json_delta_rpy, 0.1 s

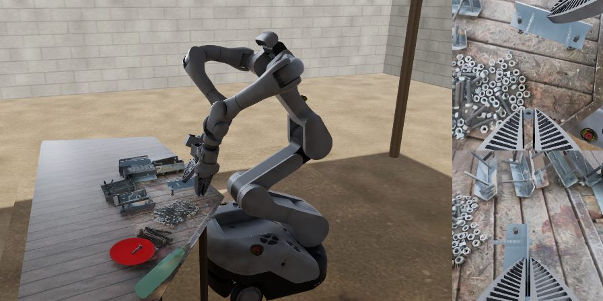R 434 43 57, 55 2 -84, 3 -100 0, 3. L 412 233 73, 11 -28 -95, -93 -38 0, 14. Base. Camera 841 1792 854, -31 -89 -34, -94 33 0

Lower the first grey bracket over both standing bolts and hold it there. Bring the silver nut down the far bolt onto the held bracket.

{"right": {"position": {"x": -0.4, "y": 0.3, "z": -1.9}, "grip": 0.00}, "left": {"grip": 0.00}}
